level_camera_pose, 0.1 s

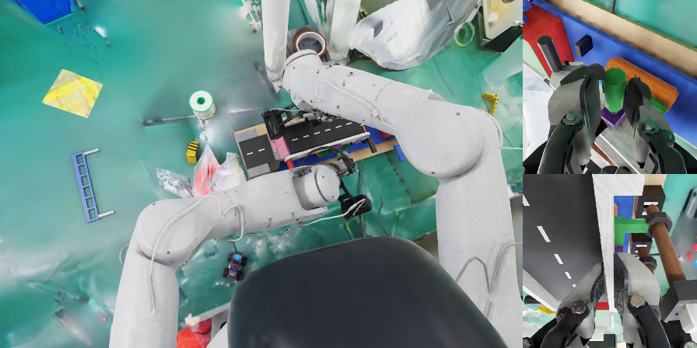R 137 916 364, 17 98 6, -31 0 95, 7. L 218 943 242, 47 77 44, -76 60 -25, 16. Camera 1044, 0 98 22, 100 0 0
R534729341517598506469500595007 L554736310547577544424560475016

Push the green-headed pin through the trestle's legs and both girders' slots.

R534729341516598506469500595000 L555735310555569546432569477012
